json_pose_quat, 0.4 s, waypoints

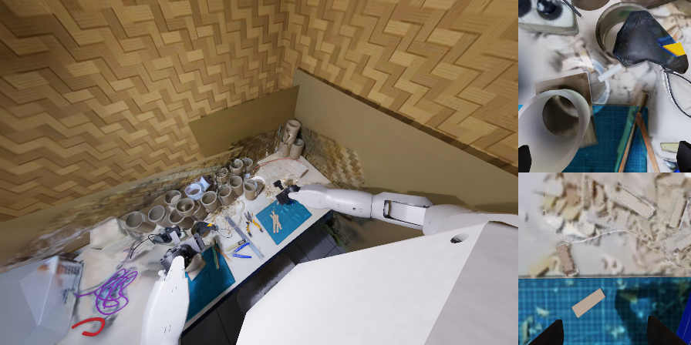R 431 -335 67, 35 0 -94, 1 -100 0, 50. L 442 213 229, 42 0 -91, 0 -100 0, 89. Base. Head -35 56. Camera 184 14 944, 46 -33 -82, -58 -81 0
{"right": {"position": [0.431, -0.335, 0.067], "rotation": [0.000, 0.984, 0.006, 0.178], "gripper": 0.050}, "left": {"position": [0.442, 0.213, 0.229], "rotation": [0.001, -0.977, 0.000, -0.212], "gripper": 0.089}, "base": [0.000, 0.000, 0.000], "head": [-0.614, 0.970]}

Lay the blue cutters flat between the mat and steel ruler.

{"right": {"position": [0.418, -0.374, 0.060], "gripper": 0.056}, "left": {"position": [0.443, 0.213, 0.229], "rotation": [0.000, -0.977, 0.000, -0.213]}, "base": [0.000, 0.000, 0.001], "head": [-0.614, 0.971]}
